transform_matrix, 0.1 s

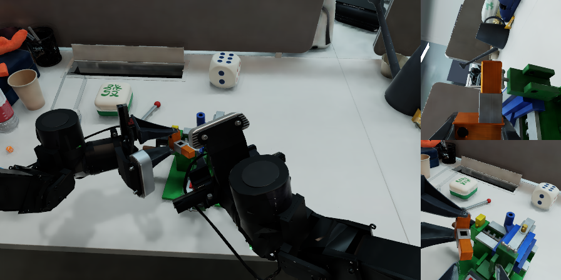R 297 -13 227, 85 45 -27, 49 -87 11, 32. L 363 63 183, 43 -90 -9, -27 -3 -96, 36. Camera -32 -36 616, 68 5 -73, 7 -100 0
right matrix: 0.191 0.487 0.852 0.297 0.224 -0.867 0.445 -0.013 0.956 0.106 -0.274 0.227; gripper: 0.032
left matrix: -0.862 -0.268 0.430 0.363 -0.437 -0.034 -0.899 0.063 0.255 -0.963 -0.088 0.183; gripper: 0.036

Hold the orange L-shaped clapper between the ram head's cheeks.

right matrix: 0.171 0.494 0.853 0.297 0.208 -0.864 0.459 -0.011 0.963 0.099 -0.251 0.233; gripper: 0.031
left matrix: -0.967 0.032 0.255 0.364 -0.256 -0.030 -0.966 0.044 -0.023 -0.999 0.037 0.222; gripper: 0.000
